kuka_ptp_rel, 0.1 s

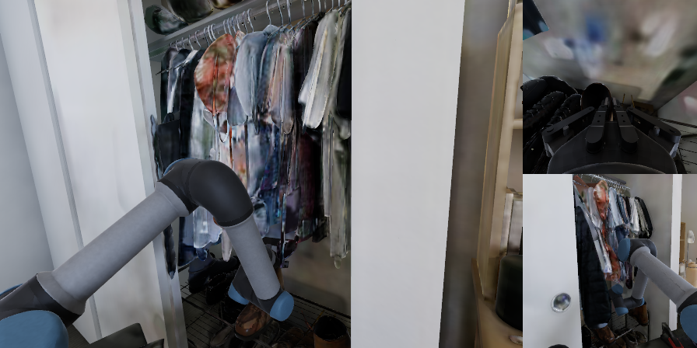R joints -190 -28 98 -210 -72 -15, 779 77 -72, 77 18 -61, 22 -97 0, 7. Camera -26 -464 496, 79 59 -18, 59 -81 -6

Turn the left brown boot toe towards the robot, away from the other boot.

PTP_REL {A1 -0.01, A2 -0.08, A3 0.12, A4 -0.09, A5 0.00, A6 -0.01}
GRIP(3.3)
